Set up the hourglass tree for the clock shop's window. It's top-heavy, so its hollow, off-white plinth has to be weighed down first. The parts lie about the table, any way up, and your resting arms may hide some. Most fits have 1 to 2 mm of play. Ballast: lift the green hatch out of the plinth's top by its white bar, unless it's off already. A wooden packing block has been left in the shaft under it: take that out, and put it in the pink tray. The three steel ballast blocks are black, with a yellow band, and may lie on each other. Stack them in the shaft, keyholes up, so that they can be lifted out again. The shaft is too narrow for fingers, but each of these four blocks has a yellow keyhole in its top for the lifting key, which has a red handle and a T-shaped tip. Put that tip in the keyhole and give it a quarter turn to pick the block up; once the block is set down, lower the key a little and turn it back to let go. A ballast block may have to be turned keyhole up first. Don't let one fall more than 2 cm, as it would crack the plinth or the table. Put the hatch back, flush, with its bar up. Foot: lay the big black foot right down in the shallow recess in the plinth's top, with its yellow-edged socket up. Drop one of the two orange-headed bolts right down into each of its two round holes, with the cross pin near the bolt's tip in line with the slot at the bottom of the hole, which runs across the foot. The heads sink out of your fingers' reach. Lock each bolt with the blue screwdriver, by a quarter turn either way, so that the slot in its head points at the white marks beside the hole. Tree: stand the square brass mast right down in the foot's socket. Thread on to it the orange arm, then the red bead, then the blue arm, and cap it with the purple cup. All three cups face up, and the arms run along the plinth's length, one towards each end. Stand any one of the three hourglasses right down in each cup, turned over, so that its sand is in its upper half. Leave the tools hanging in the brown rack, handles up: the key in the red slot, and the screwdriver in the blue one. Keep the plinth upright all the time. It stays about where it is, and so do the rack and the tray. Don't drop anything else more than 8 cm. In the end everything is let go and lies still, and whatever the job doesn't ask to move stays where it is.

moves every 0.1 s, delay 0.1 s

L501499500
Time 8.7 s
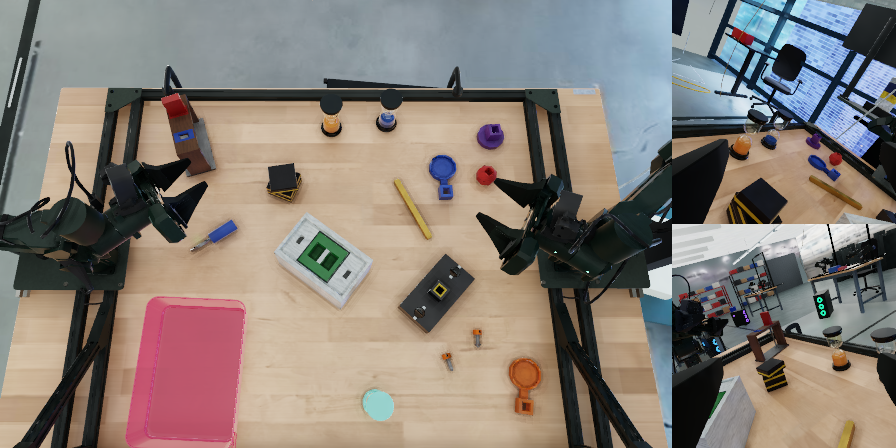C572 R565679320415495553550528582080 L445680330579499561553453429080

L503497499499501502500
L506494497498502504500
L509492495497503506500
L513491493496503507500
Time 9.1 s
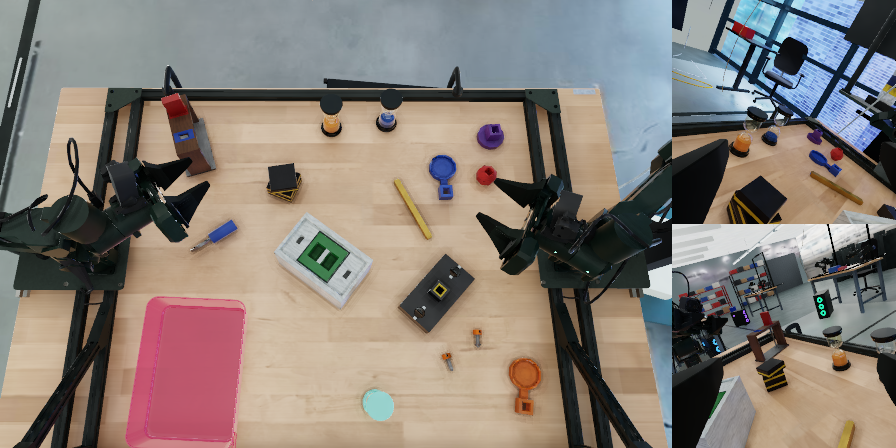C572 R565679320415495553550528582080 L447679329580503560554455429080

L517491492496504509500
L520490491495504511500
L523491489494505513500
L526492487493505514500
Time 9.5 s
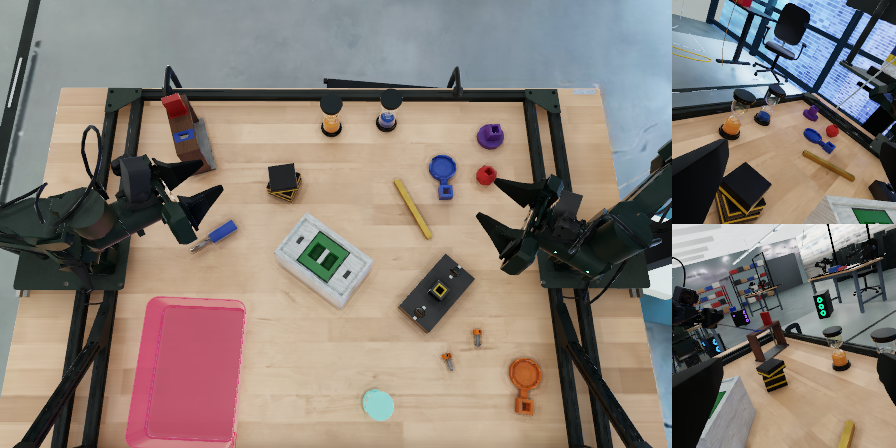C572 R565679320415495553550528582080 L454675326582518555556458429080

L529494486493504515500
L531497484493504516500
L533499483492503517500
L534503482492503517500
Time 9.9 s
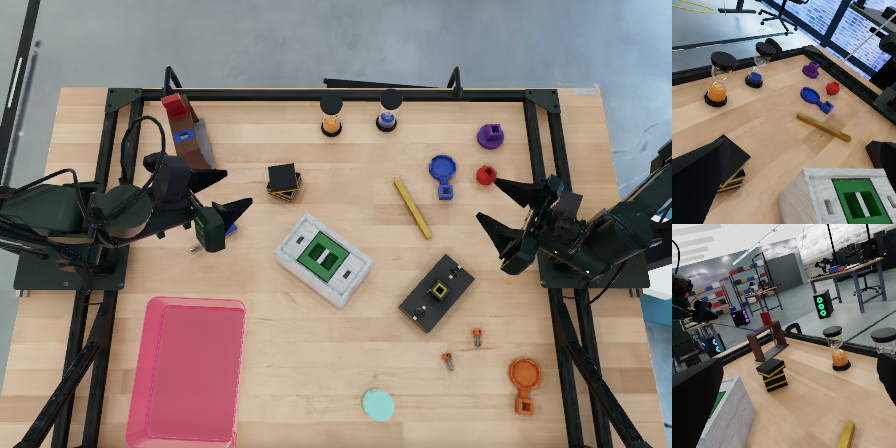C572 R565679320415495553550528582080 L466674320578542547562464430080

L533507481492502518500
L533512481492501518500
L532515480492500518500
L529519480493499518500
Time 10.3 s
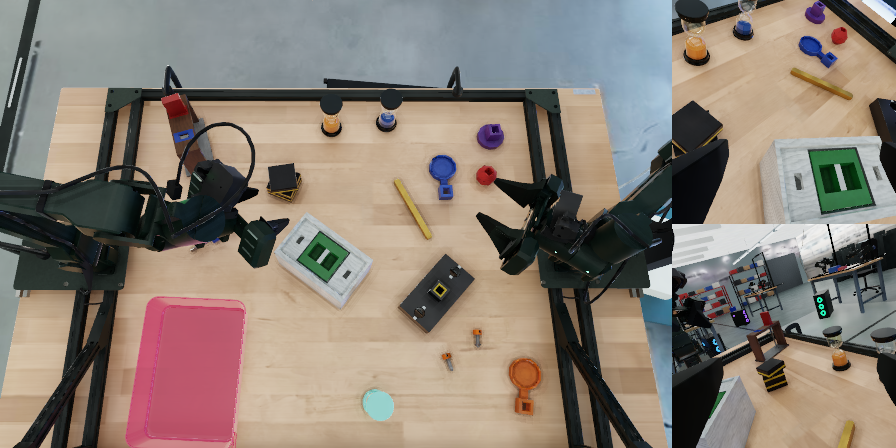C572 R565679320415495553550528582080 L480678313565565539568473432080

L526520480494499518500
L523523481494498518500
L520523483495497516500
L517524484496497515500
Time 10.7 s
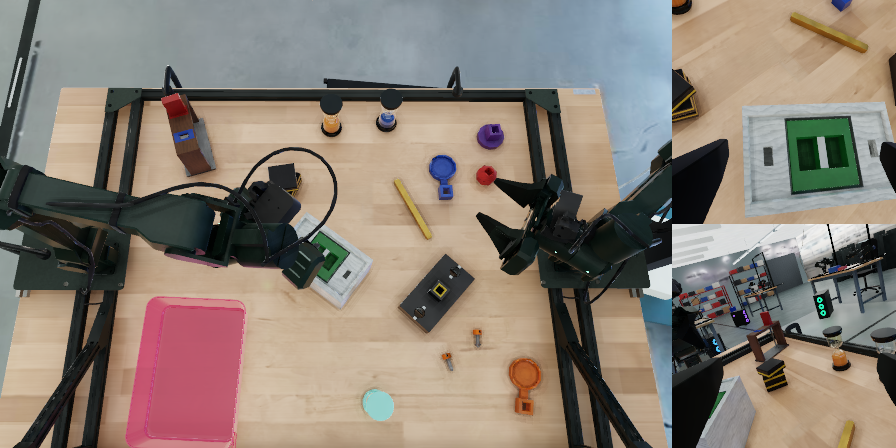C572 R565679320415495553550528582080 L490687305546582534575485435080

L513523485497497514500
L510522487497497512500
L508519489497497510500
L505515491498498508500
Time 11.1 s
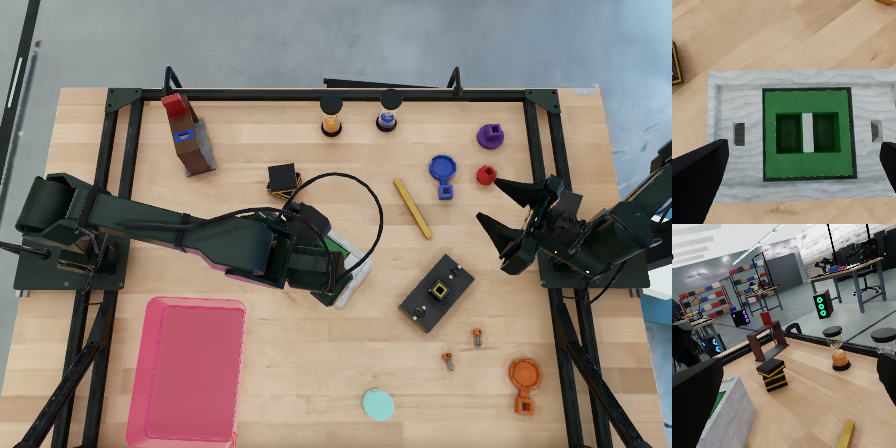C572 R565679320415495553550528582080 L496696300528591532579497439080

L503511493499499506500
L502506497500499504500
L501502499
hold
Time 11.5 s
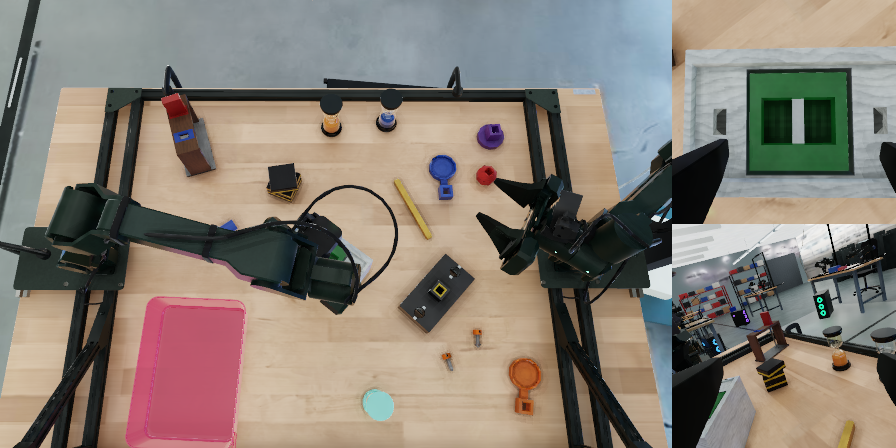C572 R565679320415495553550528582080 L497700298520593531580502440080

hold
hold
hold
L502504503499499499460
L503509507499498498460
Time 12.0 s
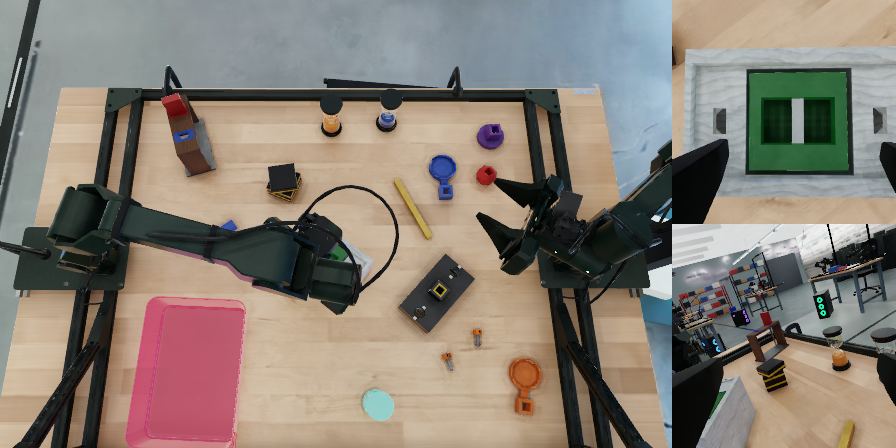C572 R565679320415495553550528582080 L497701298520593531580503441074

L503513507499499499460
L503513506500500499476
L503513505500500500488
L503513504
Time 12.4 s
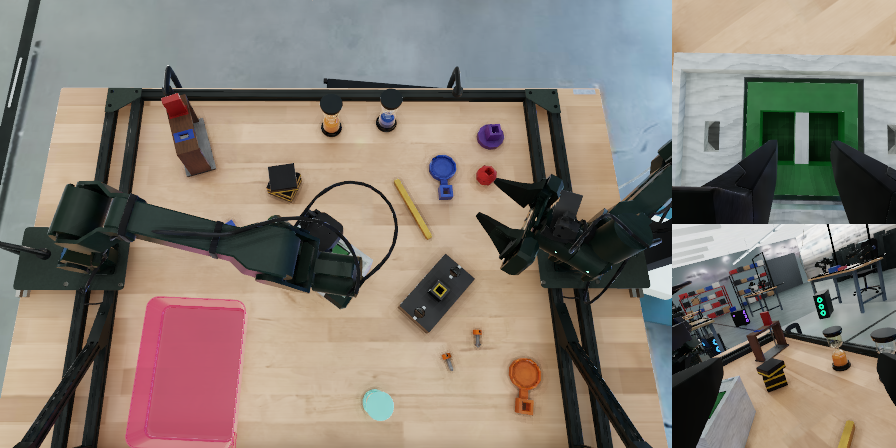C572 R565679320415495553550528582080 L498705300521593531582500442027

L502507503
L501505502
L502505502
L501506502
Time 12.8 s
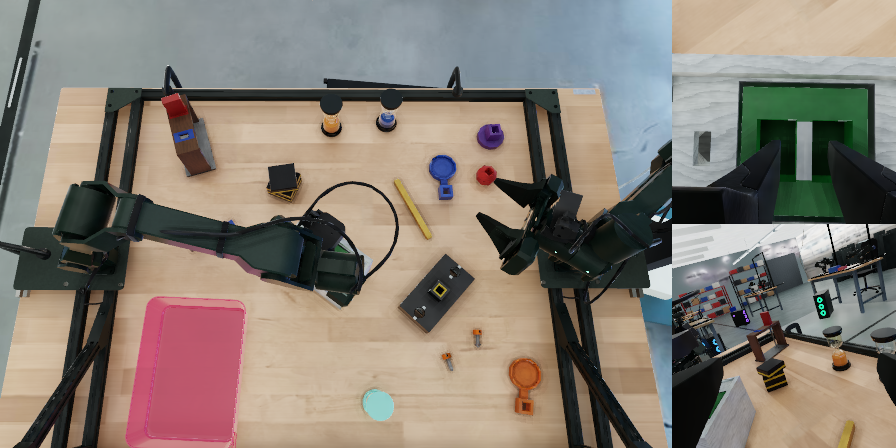C572 R565679320415495553550528582080 L499708301521593531582500442025

L501506501
L500504501
hold
L500501500500500500475
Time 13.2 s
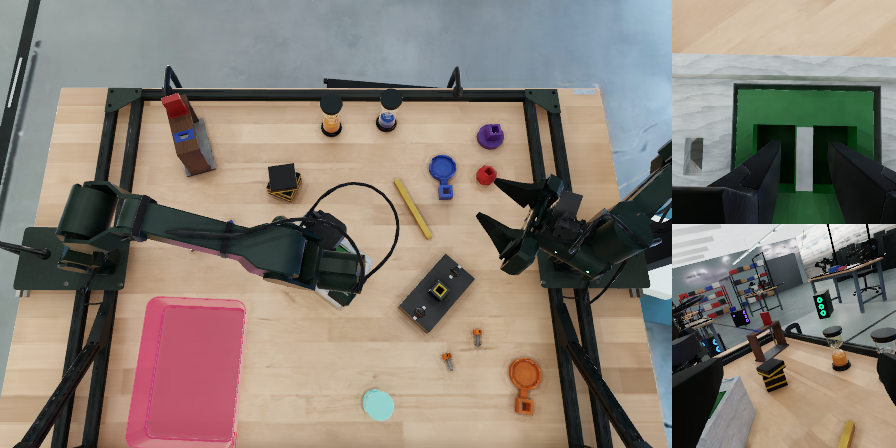C572 R565679320415495553550528582080 L499710302521593531582501442025

L500499499500500500475
L500500500500500500487
L500500500500500500493
L500500500500500500493
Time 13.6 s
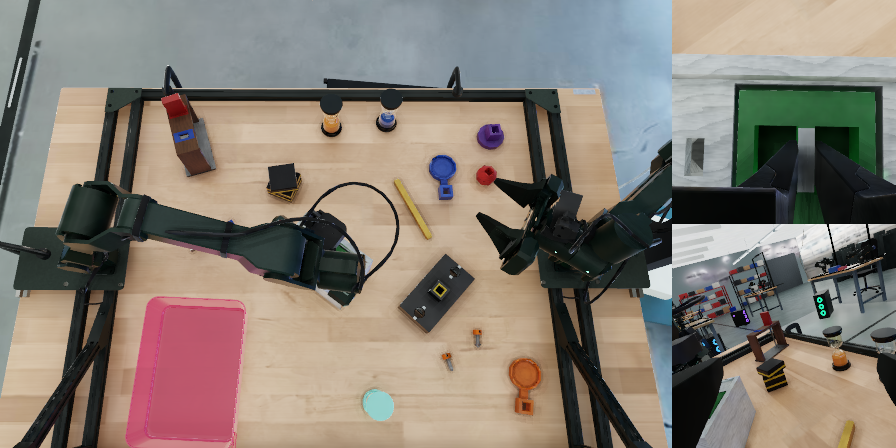C572 R565679320415495553550528582080 L499710302521593531582501442008

L500500500500500500493
L500495500
L500490500
L500487500
L500487500
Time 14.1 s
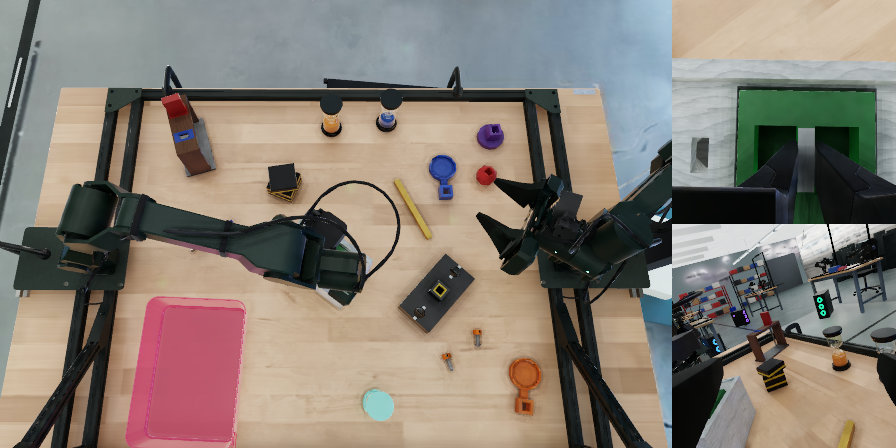C572 R565679320415495553550528582080 L499708302521593531582501442008

L500487500
L500487500
L500486500
L500486499
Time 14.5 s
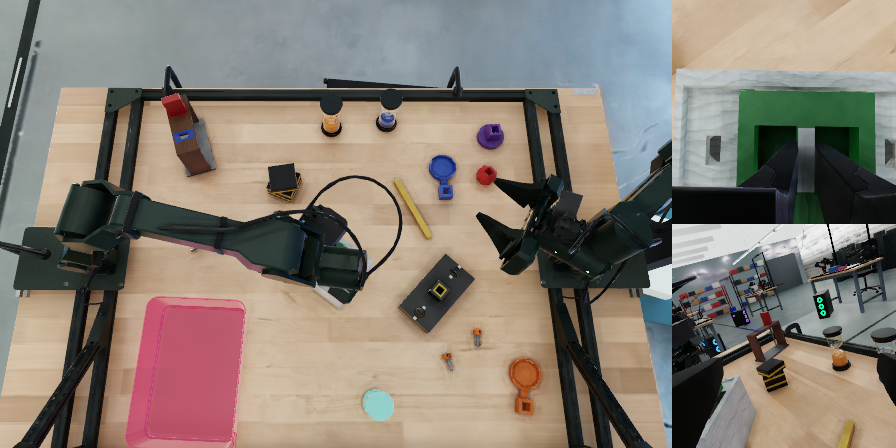C572 R565679320415495553550528582080 L500703302521593531582501442008

L500492500
L500497500
hold
hold
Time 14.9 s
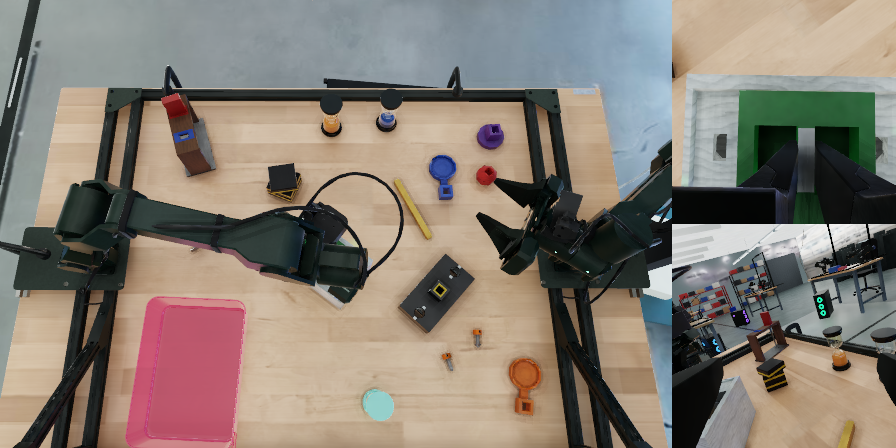C572 R565679320415495553550528582080 L500700302521593531582501442008

L499500488499506500493
L492503457499521500493
L481505425498537499493
L470507408498547498493
L464507417499544498493
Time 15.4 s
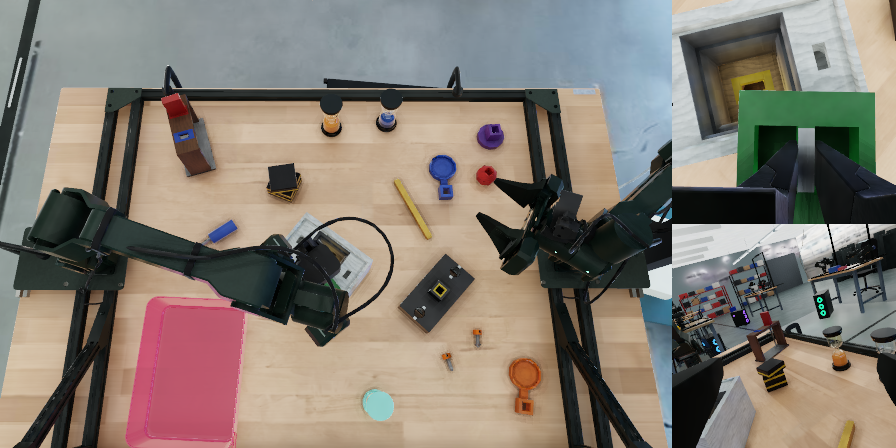C572 R565679320415495553550528582080 L494702281530593519557499418008

L471504446500530499493
L486502478500513500493
L498500496
hold
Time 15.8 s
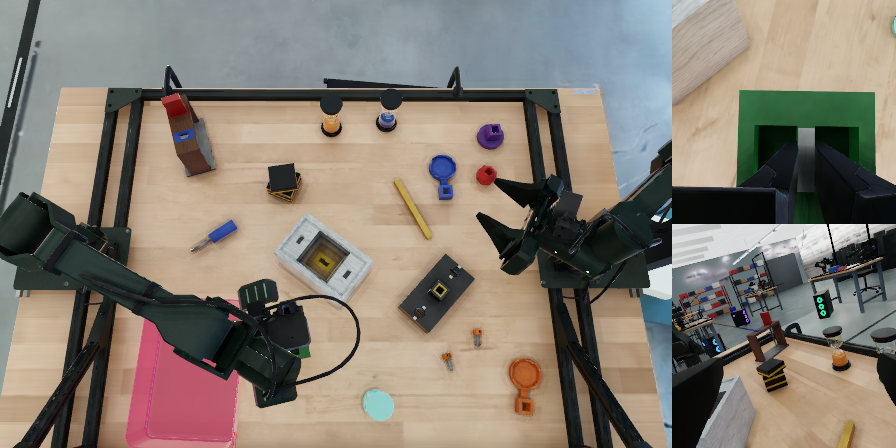C572 R565679320415495553550528582080 L485703263536593507525497403008

hold
hold
L501506499500502500493
L503523498501507500493
L504542498503513501493
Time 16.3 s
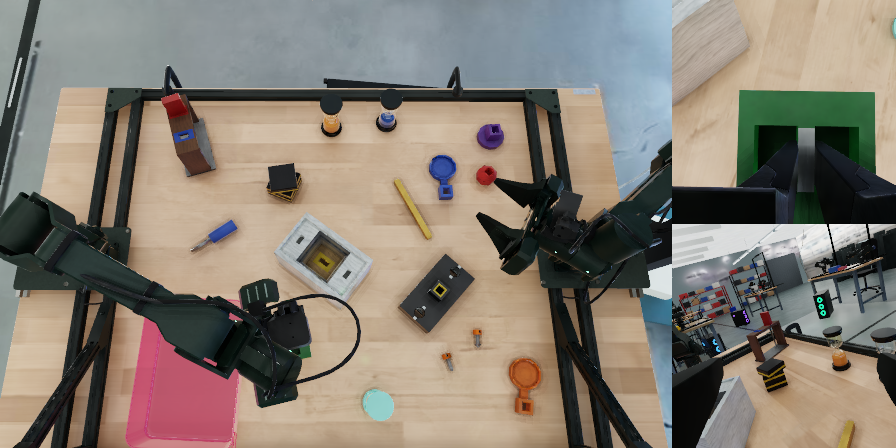C572 R565679320415495553550528582080 L486705263536593506524497403008

L502552499505517501493
L499547500505516500493
L499532501503511500493
L499513500501505500493
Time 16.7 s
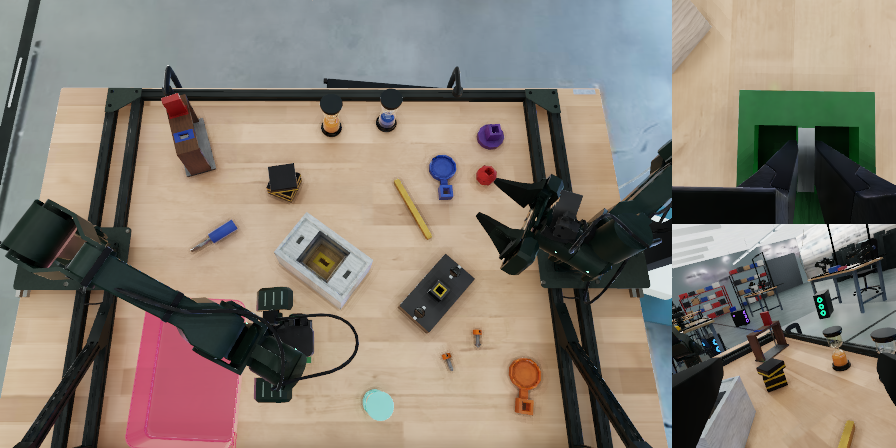C572 R565679320415495553550528582080 L485723263536593503503502400008

L500503500
hold
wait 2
L500502500
L499504500
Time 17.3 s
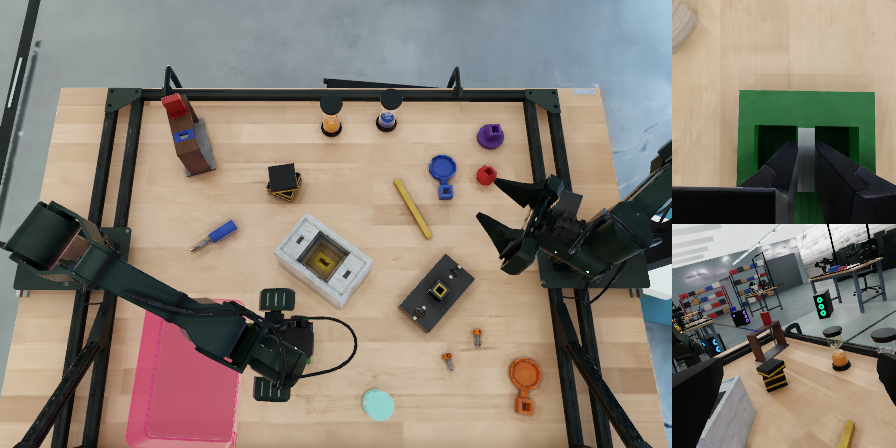C572 R565679320415495553550528582080 L485725263536593502500502400008

L499504501
L499504501
L500504500
L500505500
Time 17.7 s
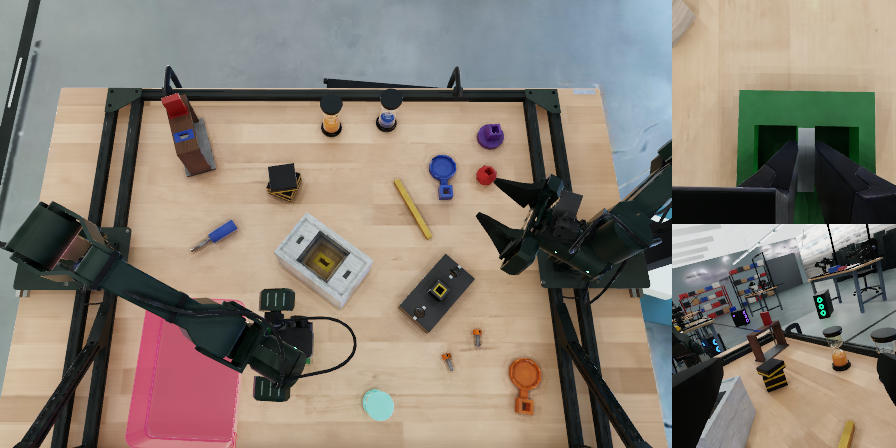C572 R565679320415495553550528582080 L485726263536593502500502400008

L500505501
L500504501
L499504501
L499504501
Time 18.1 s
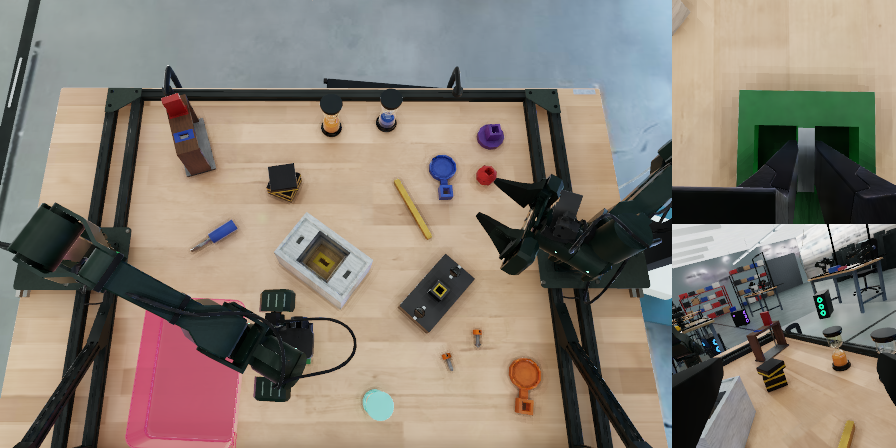C572 R565679320415495553550528582080 L485728263536593502500502400008

L500504500
L500504500
L499504501
L499504501
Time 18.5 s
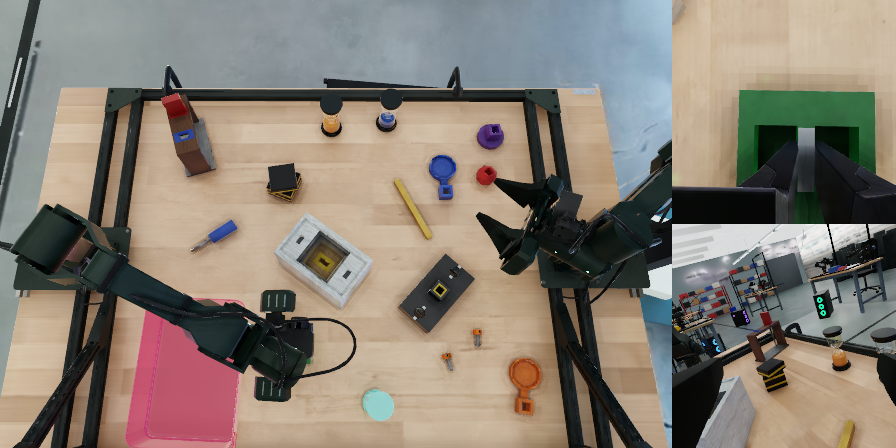C572 R565679320415495553550528582080 L485729263536593502500502400008

L499504500
L500505501
L499505501
L499504501
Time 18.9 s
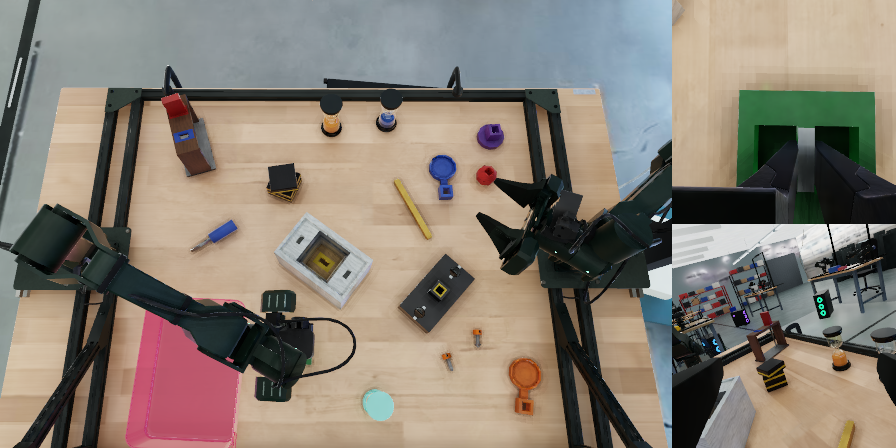C572 R565679320415495553550528582080 L486729262537593502500502400008

L498504501
L498504501
L498504502
L498503501
L498503501
L498504501
L498504501
L498504501
L498504501
L499503502
L498504501
L498504502501500501514
L498503501501500501512
L498504501500500501510
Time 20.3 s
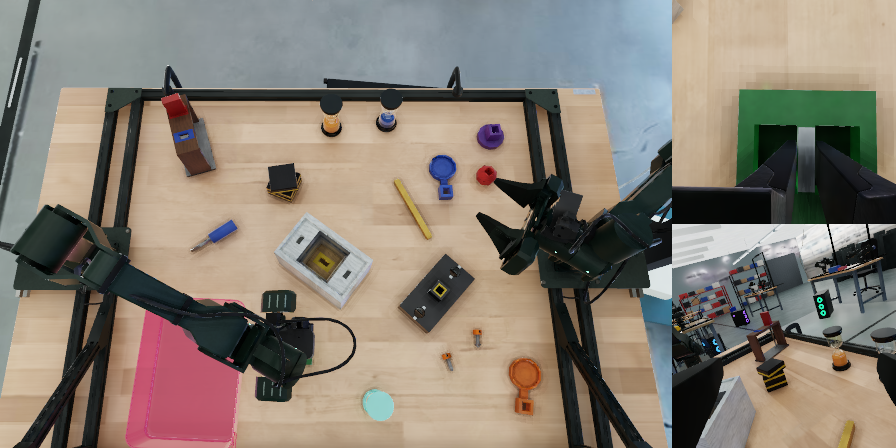C572 R565679320415495553550528582080 L486729263537593502500502400014

L499502500
L499502501
L499502501
L497498501
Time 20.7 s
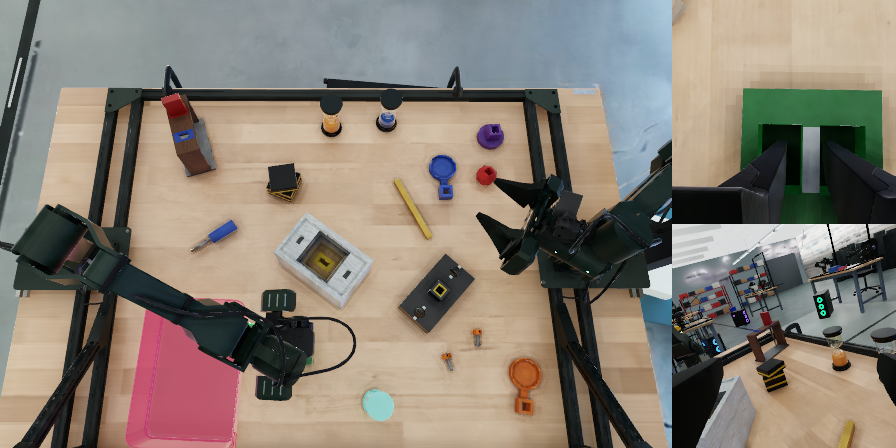C572 R565679320415495553550528582080 L486730263537593502501502400019

L495494500
L494492501
L495491501
L495489500501500500536
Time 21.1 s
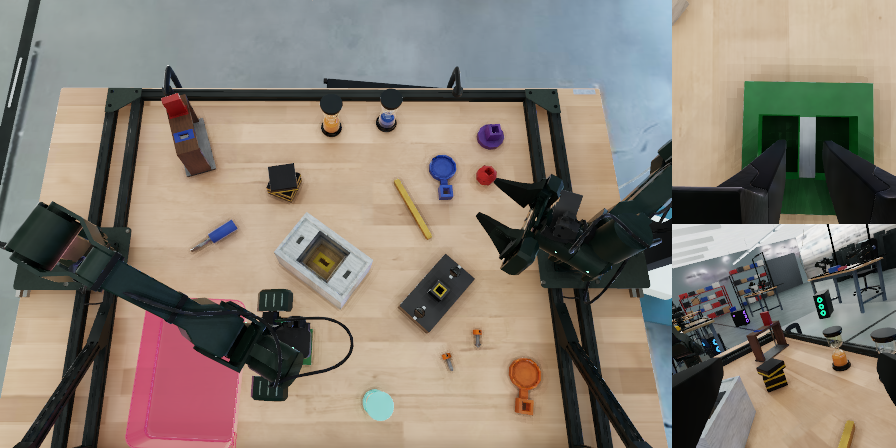C572 R565679320415495553550528582080 L484727263536593502500502400019

L495488501501500501536
L494487500500500500524
L495487501500500500506
L496494500
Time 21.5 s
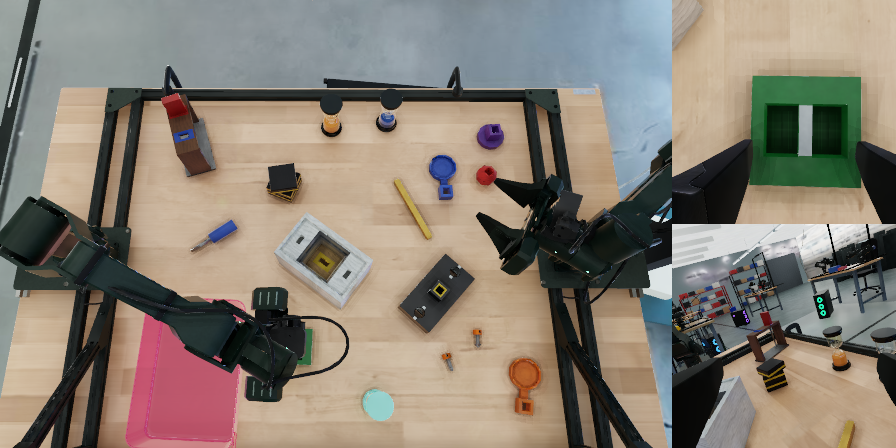C572 R565679320415495553550528582080 L482722263536593502500502400055

L499498500
hold
hold
L507492504497498497500
L523470517492495488500
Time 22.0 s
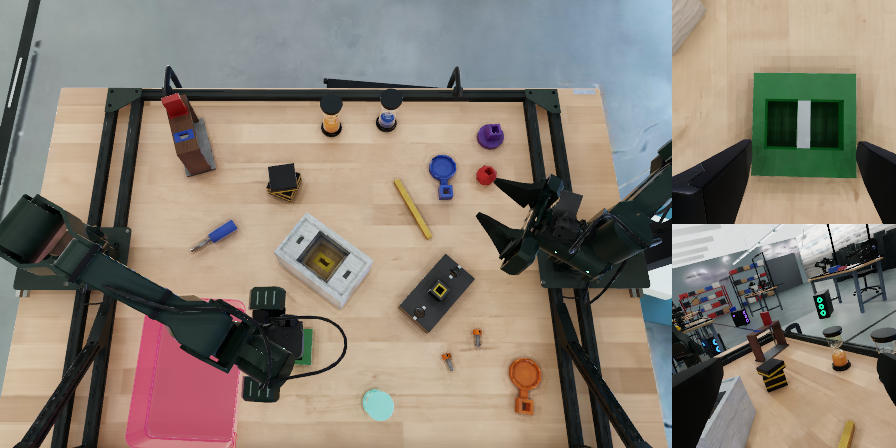C572 R565679320415495553550528582080 L482721263536593502500502400055

L539444535487492477500
L542427548486490471500
L532429550489491472500
L518449537493494480500
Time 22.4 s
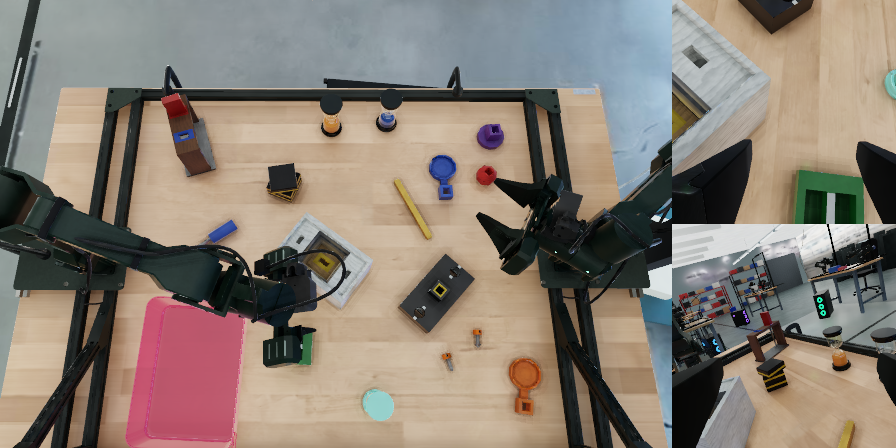C572 R565679320415495553550528582080 L496699277563577494510484402055

L506478516497498491500
L500496502
L499502499
hold
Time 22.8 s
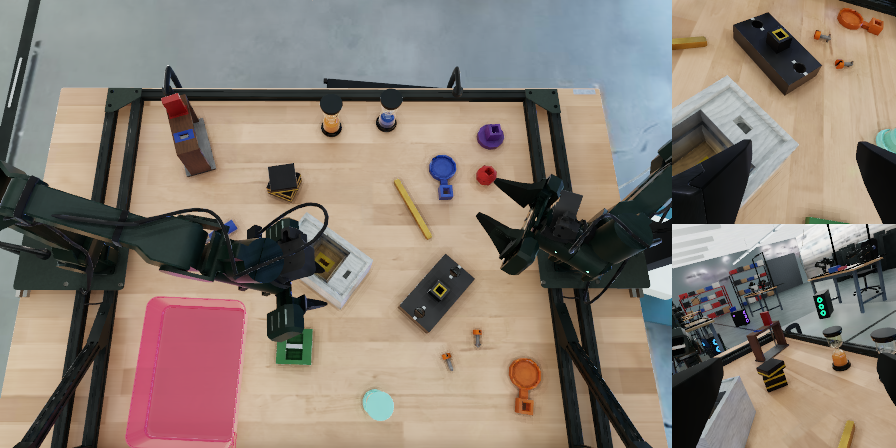C572 R565679320415495553550528582080 L499690283573568493511478403055

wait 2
L500503506
L499507520502500500500
L496513540504499500500
L490519556505498500500
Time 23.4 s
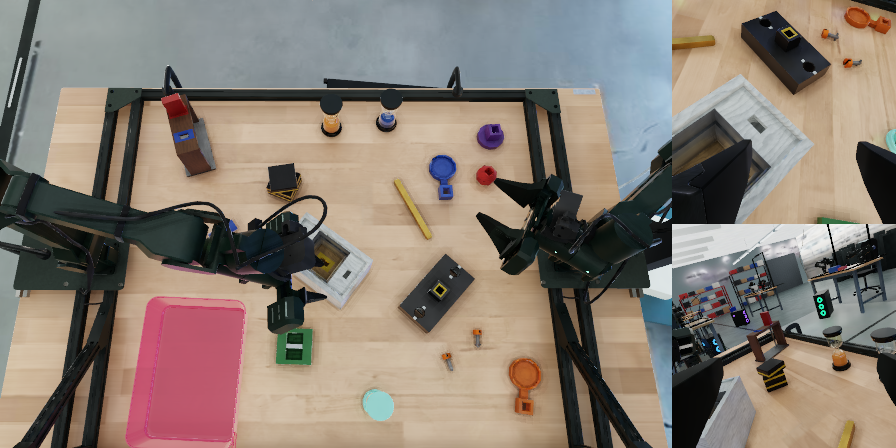C572 R565679320415495553550528582080 L498692289573568494511480403055

L484522567506498499500
L476524572507497499500
L468526572508497499500
L461525568508497498500
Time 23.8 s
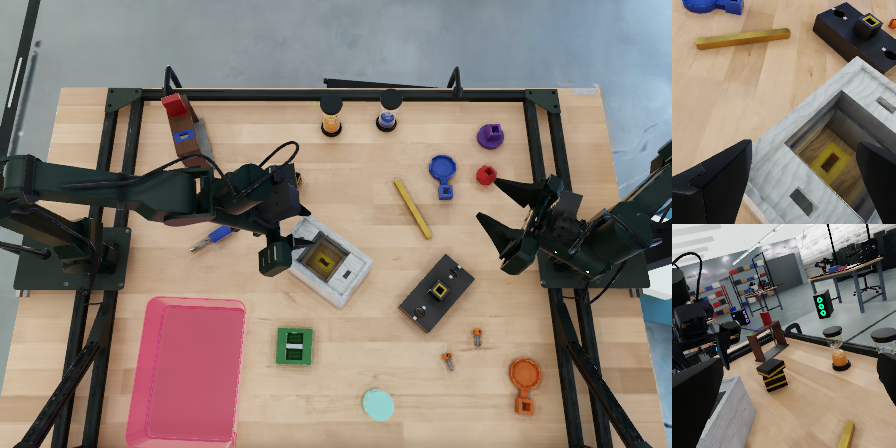C572 R565679320415495553550528582080 L490700315574568502514487402055

L457523560507498498500
L458520549507498498500
L462517537506498498500
L470512525506498498500
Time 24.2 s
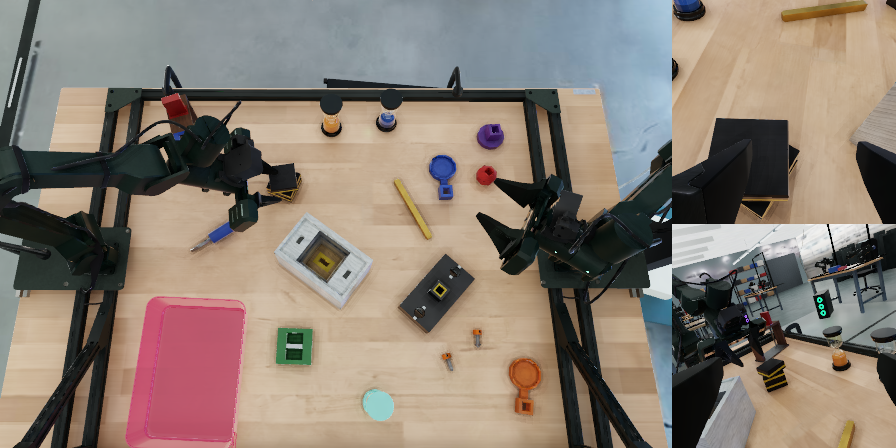C572 R565679320415495553550528582080 L474709337575565510517496402055

L481507514504499499500
L493502505
L498501501
L500500500
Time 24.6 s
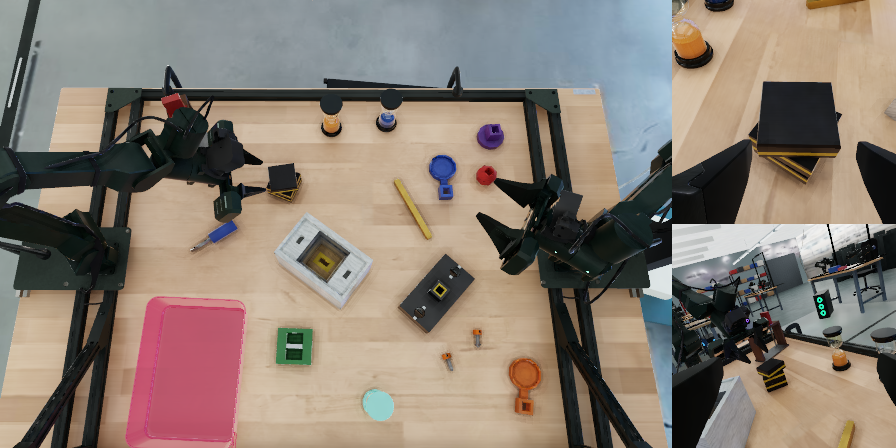C572 R565678320415495553550528582080 L467711342576563514518500402055

hold
hold
L502501501500500500525
L504502501500500500525
L504503501500500500515
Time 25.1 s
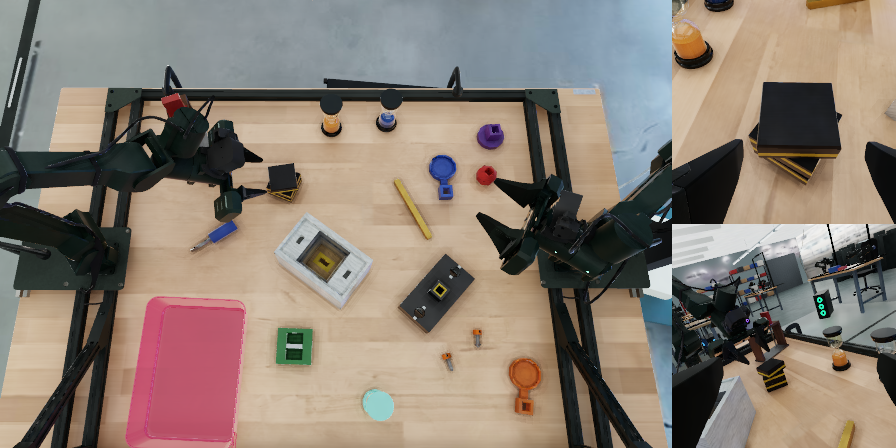C572 R565678320415495553550528582080 L467711342576563514518500402064

L505503502
L505503502
L504503502
L504504501
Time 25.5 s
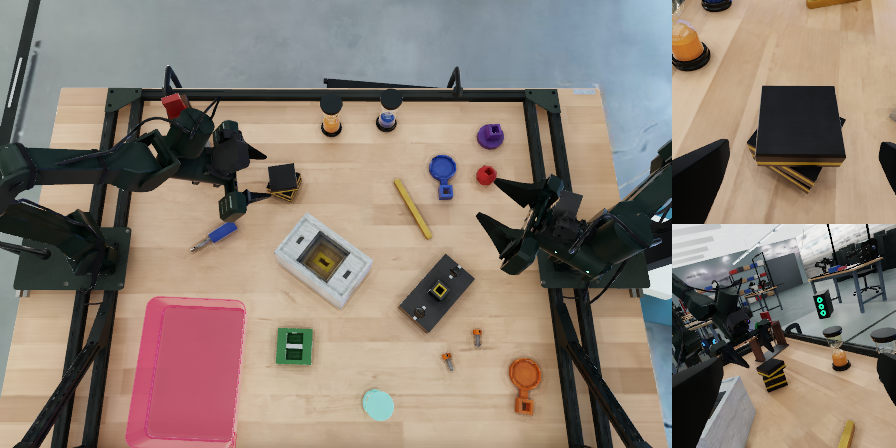C572 R565678320415495553550528582080 L469713342576563513517500401079

L505503501
L507505502499500499500
L510506502
L511509502
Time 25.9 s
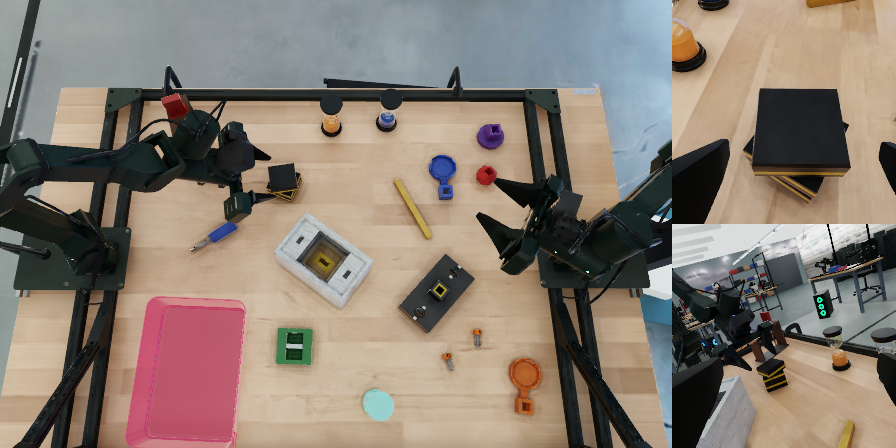C572 R565678320415495553550528582080 L472715343577563513517499401079

L511509502
L507506502
L504503502
L504503501
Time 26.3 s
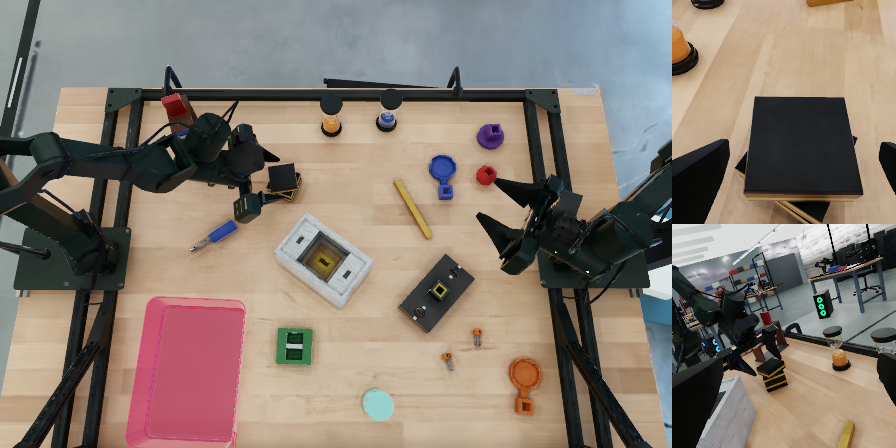C572 R565678320415495553550528582080 L475717343577563513517499401079

L504504501
L504503501
L502502501
hold
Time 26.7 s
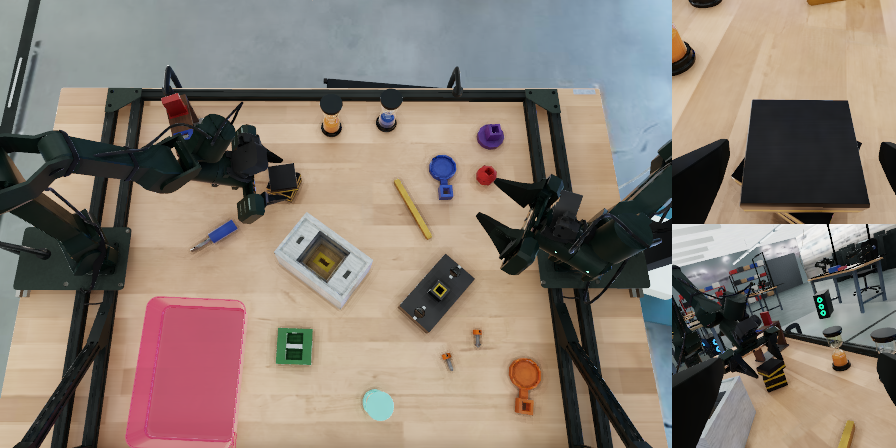C572 R565678320415495553550528582080 L477718343577563513517499401079

L500501500501500500460
L500500500501500500460
L500500500500500500460
L500500500500499500460
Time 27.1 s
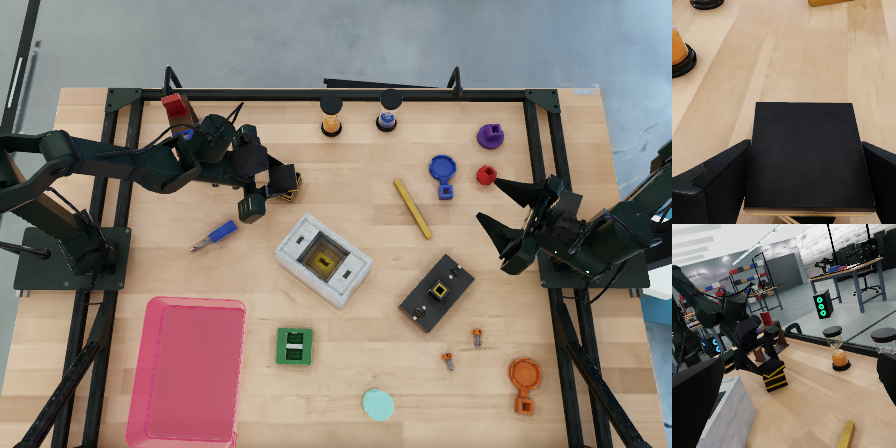C572 R565678320415495553550528582080 L477718344577563513517500401054

L500501500500499500460
L500501500500500500460
L500495500
L499491500
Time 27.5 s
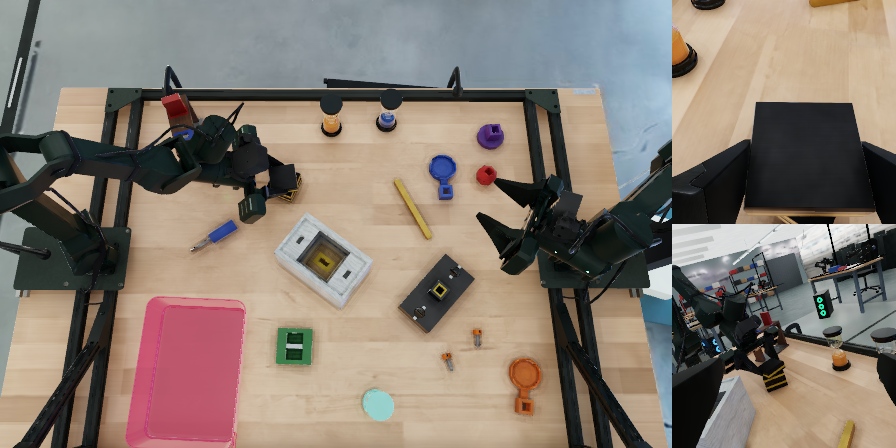C572 R565678320415495553550528582080 L477718344577563514518500402054

L500487501
L501485501
L501484501
L501485500
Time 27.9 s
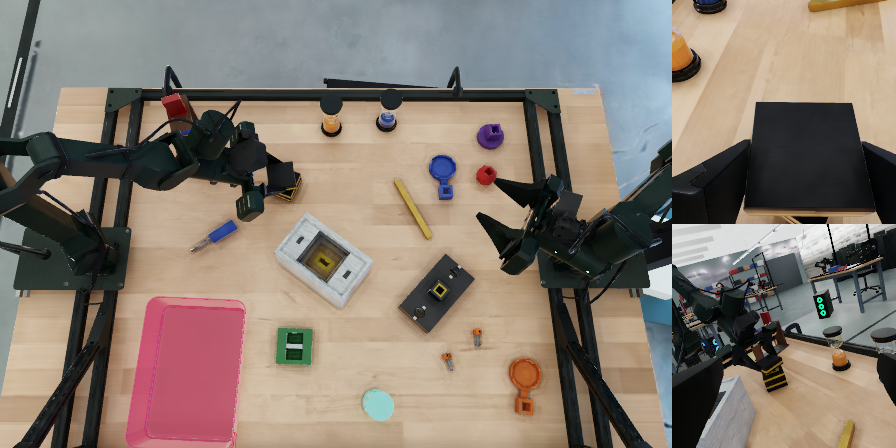C572 R565678320415495553550528582080 L476715343576564513518499402054

L502485500
L501485501
L501489501
L501495501
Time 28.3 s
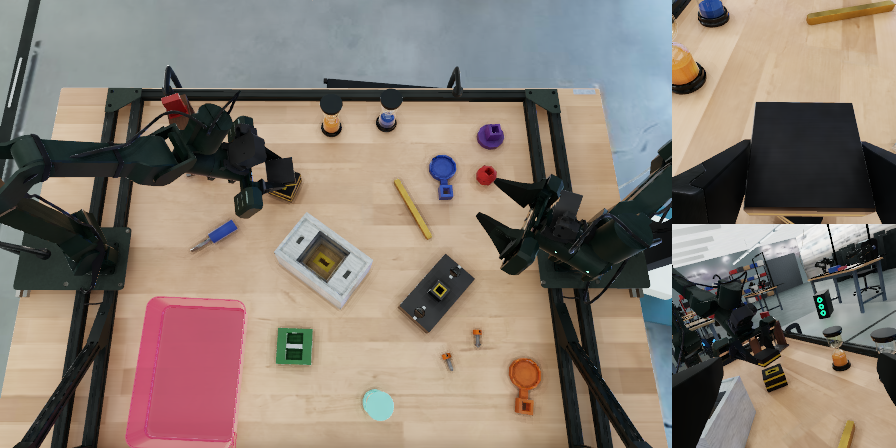C572 R565678320415495553550528582080 L476710343576564513518499402054

L501497501
L501498501
L501497500
L501498500
L501498501
L501498501
L501497500
L501497500
L501498501
hold
L501498501
L501498500
L502498501498500500490
L503500502492498501490
L506501502483496502490
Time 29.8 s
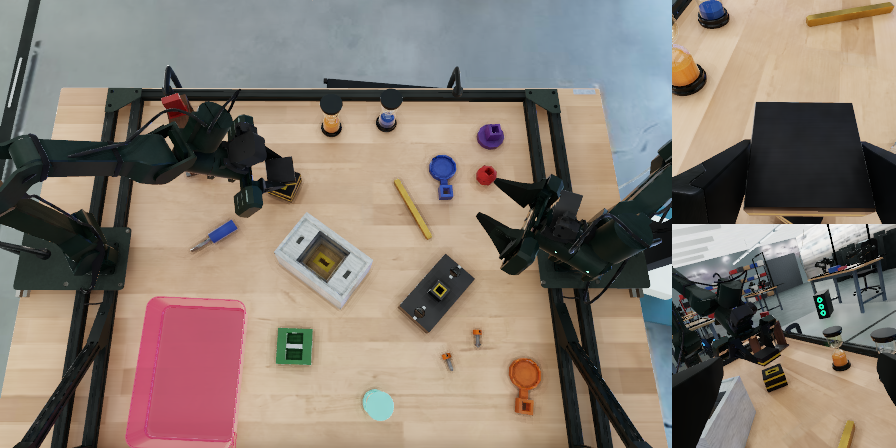C572 R565678320415495553550528582080 L477710344576564512518497402054

L508502503475495503490
L509501504468493504490
L508500505462490505490
L507497507458488506490
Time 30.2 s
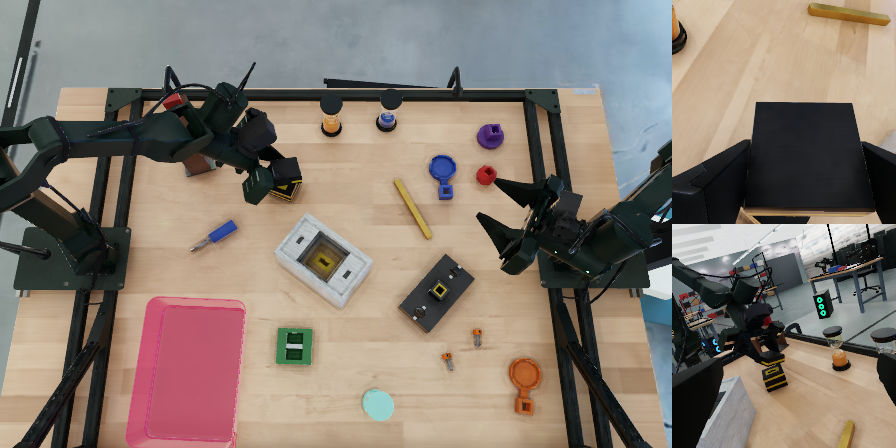C572 R565678320415495553550528582080 L479711345572569494528463411054

L506495508455486507490
L506491510453485508490
L505487512452484508490
L504484514454484508490
